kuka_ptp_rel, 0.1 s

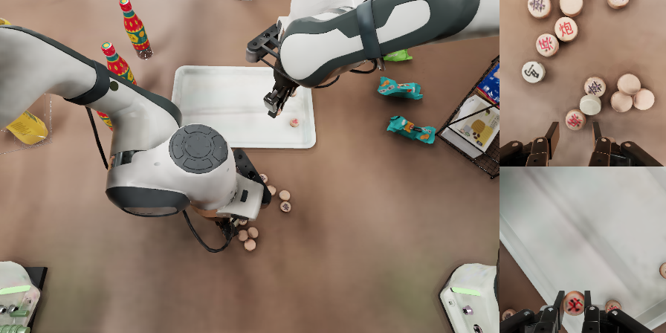R joints 38 27 5 -113 11 142 -19, 436 -81 86, -10 15 -98, 77 -61 -17, 24. L joints -42 21 -26 -136 21 154 -27, 167 55 37, -1 0 -100, -86 -51 1, 41. Camera 0 0 700, 41 -2 -91, 0 -100 2

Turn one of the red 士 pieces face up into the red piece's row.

R: PTP_REL {A1 0.95, A2 1.33, A3 -0.37, A4 1.20, A5 -2.33, A6 -0.09, A7 -1.19}
R: GRIP(0.0)
L: GRIP(41.9)
